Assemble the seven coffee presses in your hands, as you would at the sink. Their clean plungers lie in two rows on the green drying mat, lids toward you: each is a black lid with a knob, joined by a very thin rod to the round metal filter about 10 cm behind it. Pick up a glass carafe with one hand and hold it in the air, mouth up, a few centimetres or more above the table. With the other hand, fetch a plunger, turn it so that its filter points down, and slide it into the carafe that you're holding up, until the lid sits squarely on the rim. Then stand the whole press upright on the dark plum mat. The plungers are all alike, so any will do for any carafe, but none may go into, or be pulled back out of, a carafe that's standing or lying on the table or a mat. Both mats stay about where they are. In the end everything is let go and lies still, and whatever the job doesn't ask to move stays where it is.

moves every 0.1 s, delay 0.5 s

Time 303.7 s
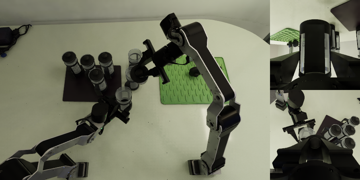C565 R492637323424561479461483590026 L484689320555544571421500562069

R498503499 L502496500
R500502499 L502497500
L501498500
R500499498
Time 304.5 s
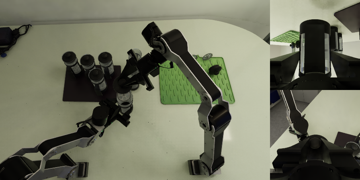C565 R482638316421550464459501591026 L484690319557543570422499563069

R502501499
R504502498501500500490
R504508499
R503514500
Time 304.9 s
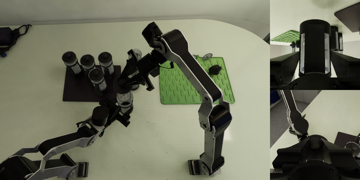C565 R482637315421550464459501591026 L484690319557543570423499563069

R502518501
R501518501
R501517501
R502516501
R502511501
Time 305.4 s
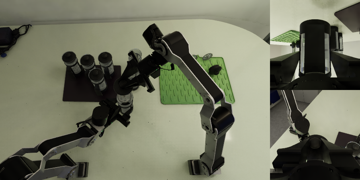C565 R482640314421549465459500591026 L484690319557543570423499563069

R501505501
hold
hold
R502500501
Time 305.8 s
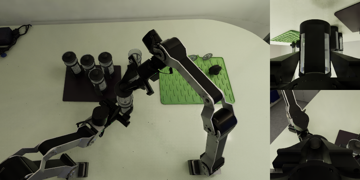C565 R482646314421550464459501591026 L484690319557543570423499563069

R502500501
hold
R501501502
hold
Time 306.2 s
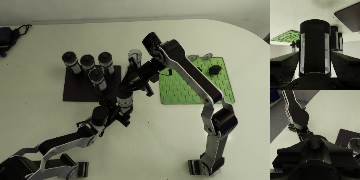C565 R482647314421550464459501591026 L484690319557543570423499563069

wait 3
R499511501
R498521501498500499490
R498535500497500498490
R497543501497500498490
R498542500497500498490
R499537499498500498490
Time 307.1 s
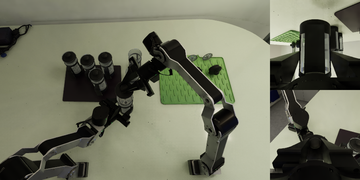C565 R483647315421550465459500591026 L484690319557543570423499563069

R499526498
R499518498
R499510498
R499506498
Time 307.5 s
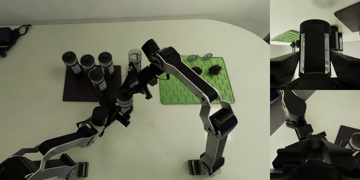C565 R482661316421550464459502591026 L484690319557543570422499563069

R499503498499500500523
R499502498499500500523
R504495501499500500519
R509489503
